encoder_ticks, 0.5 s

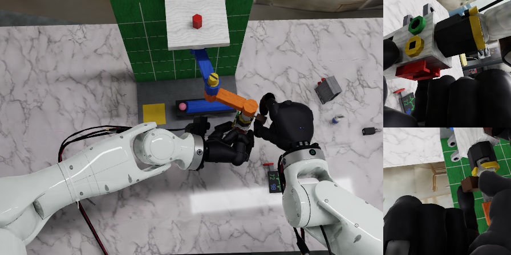R joints -76 -20 48 -130 -9 44 -13, 448 -177 277, 34 69 -64, -92 40 -5, 12, tips -10 -144 194, 1 -154 181, -30 -137 94, -13 -136 82, 2 -128 80. L joints 31 -67 0 -83 140 0 29, 448 -149 178, 82 -33 -46, -38 -92 -2, 33, tips -36 144 188, -25 178 183, -29 139 86, -18 136 76, 1 130 70. Camera 165 -24 1124, 29 0 -96, -2 -100 0
1185,1820,2590,567,1940,2544,1901,12,-10,-144,194,1,-154,181,-30,-137,94,-13,-136,82,2,-128,80,2405,1280,2048,1108,3646,2053,2377,33,-36,144,188,-25,178,183,-29,139,86,-18,136,76,1,130,70

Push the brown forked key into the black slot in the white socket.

1186,1819,2590,568,1940,2544,1901,29,-15,-140,196,-4,-167,190,-30,-137,94,-13,-136,82,2,-128,80,2405,1280,2048,1108,3646,2053,2377,0,-36,144,188,-25,178,183,-29,139,85,-18,136,76,1,130,70
